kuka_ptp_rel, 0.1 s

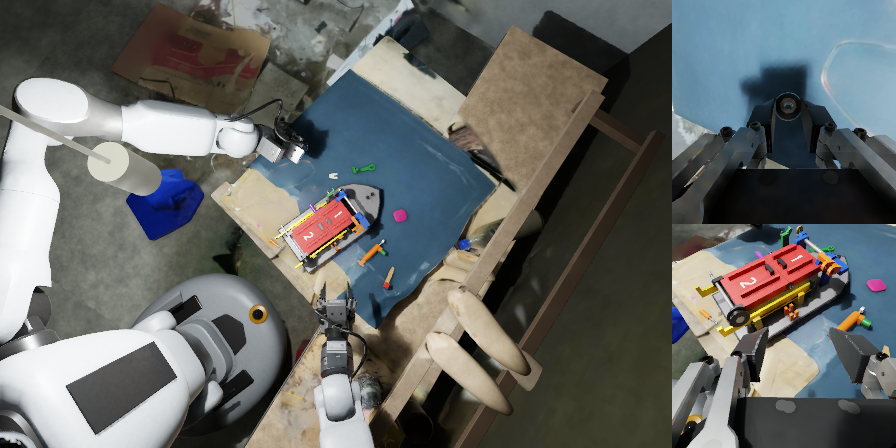R joints 42 42 -123 113 81 13 9, 443 -74 136, 46 63 -63, 81 -58 1, 59. L joints -18 -38 88 -78 -36 18 13, 610 333 29, 50 -11 -86, -84 -30 -45, 25. Camera 463 -40 1087, 8 11 -99, 81 -59 0

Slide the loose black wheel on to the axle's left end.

R: GRIP(59.8)
L: PTP_REL {A1 -0.34, A2 0.27, A3 1.15, A4 -1.96, A5 2.99, A6 1.84, A7 -2.61}
L: GRIP(0.0)
